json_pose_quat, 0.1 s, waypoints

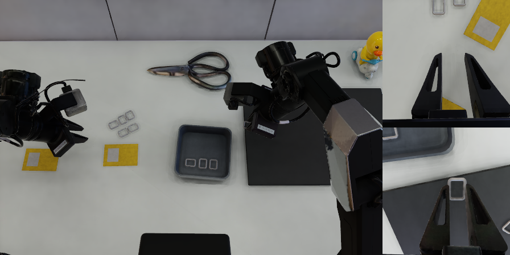R 367 -134 69, 6 34 -94, 98 -21 -1, 18. L 335 247 67, 27 -46 -85, -86 -51 0, 26. Camera -14 -11 855, 42 1 -91, 2 -100 0
{"right": {"position": [0.367, -0.134, 0.069], "rotation": [0.115, -0.766, -0.619, -0.131], "gripper": 0.018}, "left": {"position": [0.335, 0.247, 0.067], "rotation": [0.138, 0.835, -0.476, 0.239], "gripper": 0.026}}

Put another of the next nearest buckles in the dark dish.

{"right": {"position": [0.344, -0.043, 0.057], "rotation": [0.120, -0.738, -0.652, -0.126], "gripper": 0.000}, "left": {"rotation": [0.141, 0.831, -0.480, 0.241]}}
